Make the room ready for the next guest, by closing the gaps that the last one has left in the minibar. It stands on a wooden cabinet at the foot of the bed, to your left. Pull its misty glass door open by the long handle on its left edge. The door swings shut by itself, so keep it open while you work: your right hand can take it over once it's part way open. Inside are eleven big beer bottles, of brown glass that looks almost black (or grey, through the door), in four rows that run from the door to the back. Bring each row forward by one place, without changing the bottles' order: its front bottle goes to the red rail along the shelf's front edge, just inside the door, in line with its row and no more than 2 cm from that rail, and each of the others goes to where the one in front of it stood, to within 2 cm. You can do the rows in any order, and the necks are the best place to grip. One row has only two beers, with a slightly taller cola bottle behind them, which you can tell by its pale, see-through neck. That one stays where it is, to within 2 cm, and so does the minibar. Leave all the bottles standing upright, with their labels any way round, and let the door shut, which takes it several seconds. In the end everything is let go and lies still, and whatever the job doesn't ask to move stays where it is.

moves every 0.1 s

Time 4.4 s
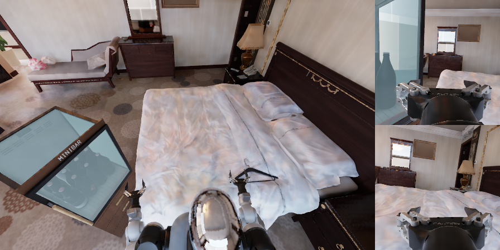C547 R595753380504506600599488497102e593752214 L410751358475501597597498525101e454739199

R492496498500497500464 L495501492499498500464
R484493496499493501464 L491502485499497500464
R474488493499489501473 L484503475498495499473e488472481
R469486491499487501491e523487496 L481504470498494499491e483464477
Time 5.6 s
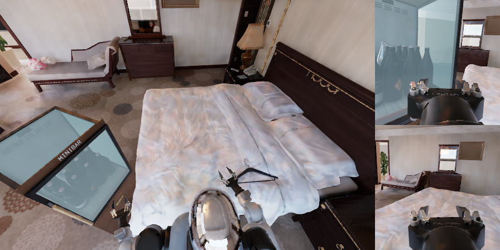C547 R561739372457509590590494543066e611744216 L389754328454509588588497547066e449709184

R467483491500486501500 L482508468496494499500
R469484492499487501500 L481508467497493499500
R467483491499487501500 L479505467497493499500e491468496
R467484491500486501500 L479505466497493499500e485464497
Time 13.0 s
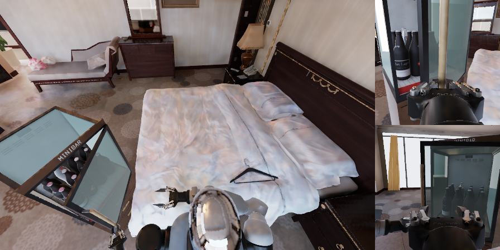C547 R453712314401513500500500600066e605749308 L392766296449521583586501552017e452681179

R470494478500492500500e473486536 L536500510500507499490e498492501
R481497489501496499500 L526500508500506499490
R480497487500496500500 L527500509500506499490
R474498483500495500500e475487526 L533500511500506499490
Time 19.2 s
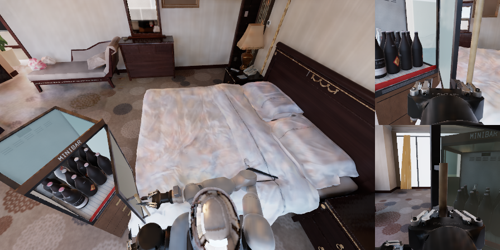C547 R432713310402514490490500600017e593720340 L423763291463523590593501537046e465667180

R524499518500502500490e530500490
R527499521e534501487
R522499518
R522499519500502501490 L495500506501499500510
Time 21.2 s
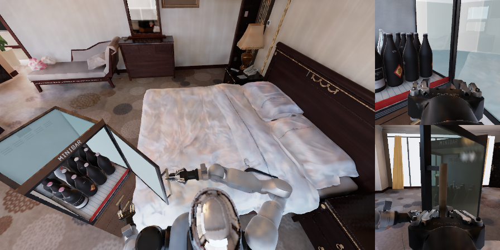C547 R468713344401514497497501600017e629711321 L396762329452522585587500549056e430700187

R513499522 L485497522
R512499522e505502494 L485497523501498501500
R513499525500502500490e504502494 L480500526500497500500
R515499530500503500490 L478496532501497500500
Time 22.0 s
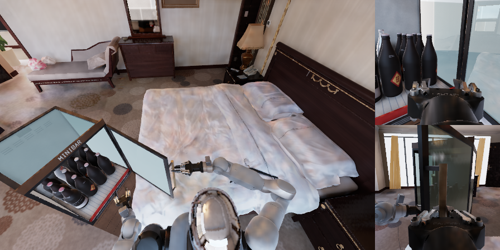C547 R475713357401514499499501600017e631710319 L383761349446522581583500556056e419720201

R509499520501503500490 L484496522
R507499516 L483495521499498500500
R507499515 L479494524498497499500
R507499516 L476488531500497499500
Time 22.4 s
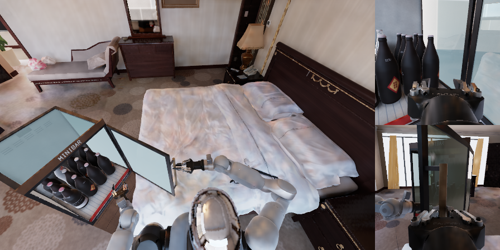C547 R477713361401514500500500600017e632710319 L376760358443524579581500558056e413726210

R506499513 L484492521
R505499509 L483490519499498499500
R504499507 L479490522497497498500
R504499507 L475482528498497499500
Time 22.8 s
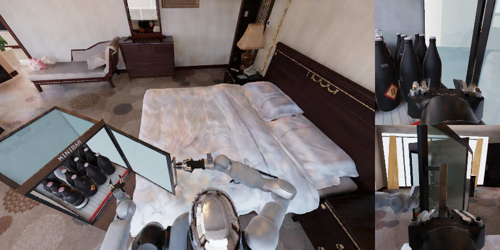C547 R478713362401514500500500600017e632710319 L368756367441528576579500561056e407730220

R504499507 L483488519
R504499507 L482487517498498498500e490508523
R504499507 L479487520496497496500e486507529
R504499507 L474475525497496497500
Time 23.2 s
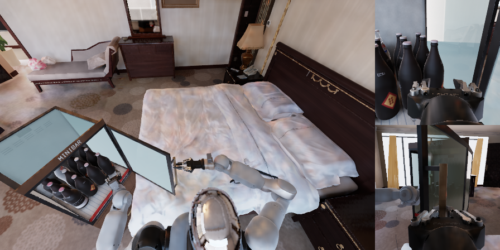C547 R478713362401514500500500600017e632710319 L361752375440534573577499564056e402733230

R504499507 L483483517498498499500
R504499507 L482482516498498498500
R504499507 L479484517495497496500
R504499507 L474473522496496497500e471476535
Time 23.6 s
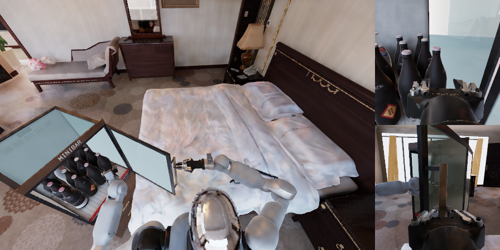C547 R478713362401514500500500600017e632710319 L354746382439541568575499567056e395731241

R504499507 L482481515497498498500e475473522
R504499507 L482482514496498498500
R504499507 L480485514495497496500
R504499507 L479479517497497497500e478463524
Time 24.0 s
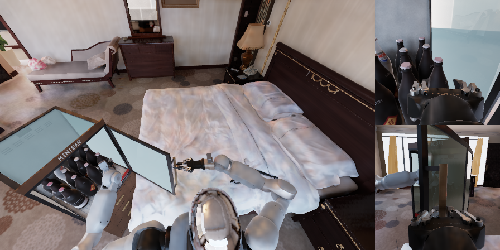C547 R478713362401514500500500600017e632710319 L347739388439547564572499569056e387721251

R504499507 L483484513497498498500e480460518
R504499507 L488490507497499500500
R504499507 L490495505498499499500
R504499507 L492495506498499498500
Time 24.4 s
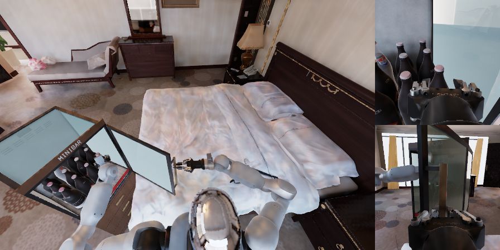C547 R478713362401514500500500600017e632710319 L343735392440551562571499570056e382710256

R504499507 L492492506498499499500e491473510
R504499507 L493493505e492472508
R504499507 L493495504498499500500
R504499507 L494496503
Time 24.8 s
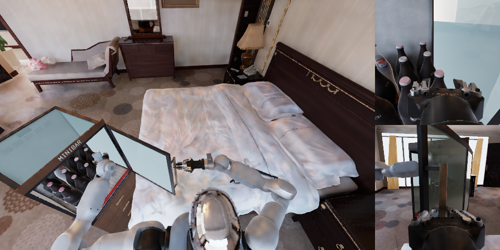C547 R478713362401514500500500600017e632710319 L341733394440553560570500571056e379702259

R504499507 L494495504498499500500
R504499507 L495495504
R504499507 L495495502
R504499507 L498499501
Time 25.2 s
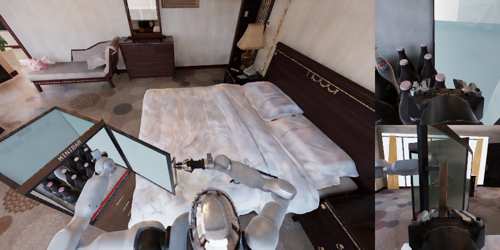C547 R478713362401514500500500600017e632710319 L339732395439554559570501572056e379698261

R504499507 Le499495501
R504499507
R504499507
R504499507
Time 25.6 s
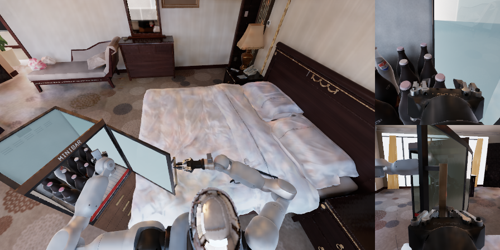C547 R478713362401514500500500600017e632710319 L339732395439554559570501571056e378697262

R504499507
R504499507
R504499507
R504499507
R504499507
R504499507
R504499507
R504499507
R504499507 L497504501
R504499507 L494509503
R504499507 L488517505
R503499507 L485522507
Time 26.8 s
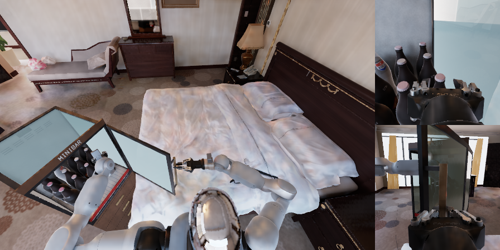C547 R478713362401514500500500600017e632710319 L337734397440553559570500571056e378695262

R503499507 L489516503
R504499507 L490513504
R504499507 L490511508
R503499507 L489511506
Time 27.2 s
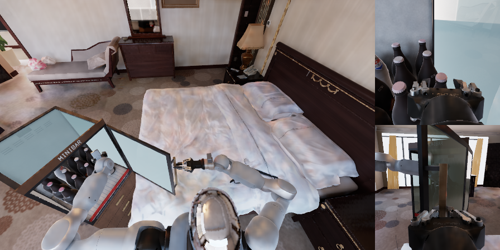C547 R478713362401514500500500600017e632710319 L333740400440553559570500571056e377687266

R503499507 L490510504
R504499506 L492509504
R504499506 L494507502
R503499507 L497504500499500500460
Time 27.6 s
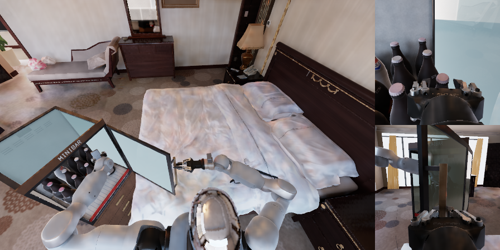C547 R478713362401514500500500600017e632710319 L330743402440554559570501571051e378680271

R503499507 L499502499500500499460
R504499506 L500501499500500500460
R504499506 L500500500500499500473
R503499506 L499500500500499500478
